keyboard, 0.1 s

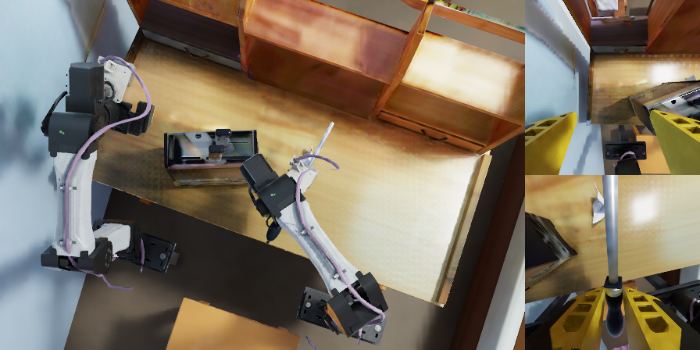R 60 1343 176, 16 98 9, 85 -9 -51, 21. L -286 1181 366, 14 87 47, 95 1 -31, 94. Camera 1507, 0 98 18, 100 0 0

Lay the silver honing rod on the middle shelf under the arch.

R> d4 r8 w7 q3 l2 x21
